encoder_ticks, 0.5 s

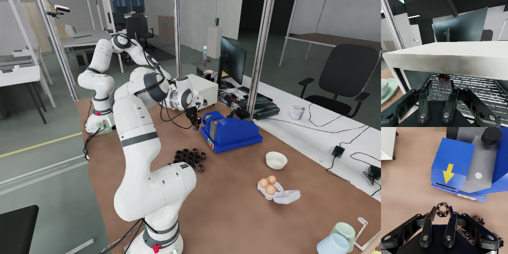R joints 91 41 -46 -101 24 141 31, 474 3 137, 30 2 -95, 13 -99 1, 43. L joints 43 41 -42 -127 159 118 -146, 699 591 108, 90 35 -28, 36 -93 0, 56. Camera -126 -927 853, 43 71 -55, 86 -52 0
3084,2509,1519,899,2325,3650,2397,43,2532,2511,1565,606,3857,3390,386,56

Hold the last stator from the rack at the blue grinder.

3083,2378,1608,706,2320,3807,2120,3,2500,2560,1599,696,3871,3442,400,56
